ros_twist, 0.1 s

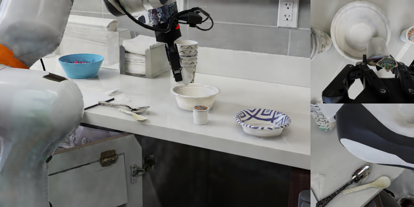R 746 79 110, 11 -20 -97, -84 -54 2, 47. Camera -520 -567 491, 82 47 -31, 50 -87 0

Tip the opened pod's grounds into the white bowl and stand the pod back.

twist: {linear: {x: 0.000, y: 0.000, z: 0.000}, angular: {x: 0.01, y: -0.03, z: 0.00}}
gripper: {position: 0.007}
